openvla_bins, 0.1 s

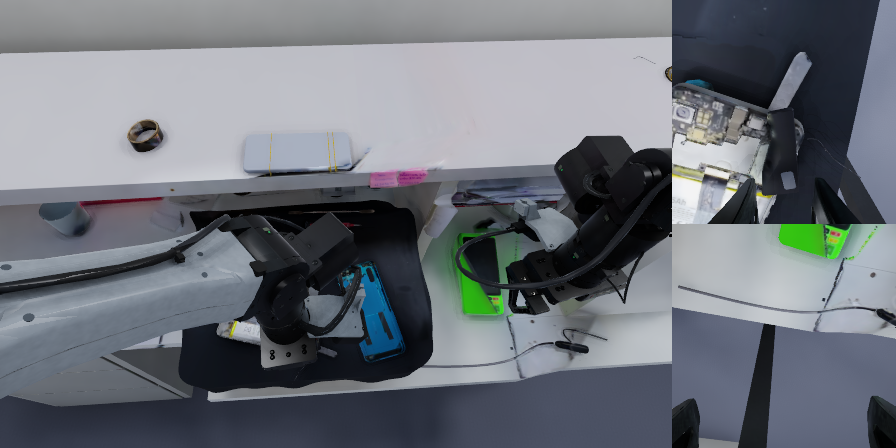R 289 102 507, -3 57 82, 96 -21 17, 82. L -58 173 519, 5 59 81, 16 80 -59, 28. Camera 570, 3 -56 -83

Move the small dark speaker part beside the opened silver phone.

128 128 128 128 128 128 211 128 128 127 128 128 128 72
